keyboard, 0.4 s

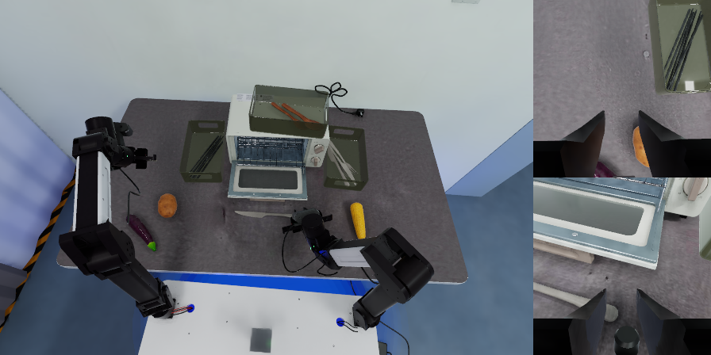R 138 905 411, -20 52 83, 97 -3 25, 30. L -391 735 503, 2 88 47, 100 0 -4, 35. Camera 939, 2 85 52, 100 -2 0

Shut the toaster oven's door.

R> a4 f3 w1 i1
